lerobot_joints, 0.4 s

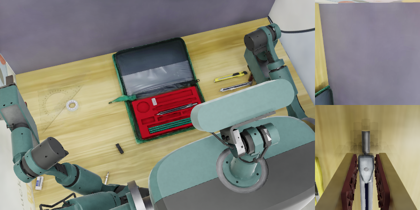R joints 135 -105 86 80 -10 -120 -77, 409 -362 36, -1 0 -100, -100 9 1, 13. L joints -106 -127 115 -157 40 97 -65, 456 391 338, 94 0 -35, 35 0 94, 86. Camera -129 213 1196, 43 -16 -89, -35 -94 0
{"right_j1.pos": 134.9, "right_j2.pos": -105.2, "right_j3.pos": 86.1, "right_j4.pos": 79.9, "right_j5.pos": -10.2, "right_j6.pos": -120.4, "right_j7.pos": -77.2, "right_grip.pos": 15, "left_j1.pos": -106.5, "left_j2.pos": -126.6, "left_j3.pos": 114.8, "left_j4.pos": -157.2, "left_j5.pos": 40.5, "left_j6.pos": 97.3, "left_j7.pos": -64.9, "left_grip.pos": 100}

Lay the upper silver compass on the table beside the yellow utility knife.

{"right_j1.pos": 133.4, "right_j2.pos": -105.0, "right_j3.pos": 86.0, "right_j4.pos": 78.2, "right_j5.pos": -10.0, "right_j6.pos": -117.2, "right_j7.pos": -77.8, "right_grip.pos": 5, "left_j1.pos": -106.5, "left_j2.pos": -126.6, "left_j3.pos": 114.8, "left_j4.pos": -157.2, "left_j5.pos": 40.5, "left_j6.pos": 97.3, "left_j7.pos": -64.9, "left_grip.pos": 100}
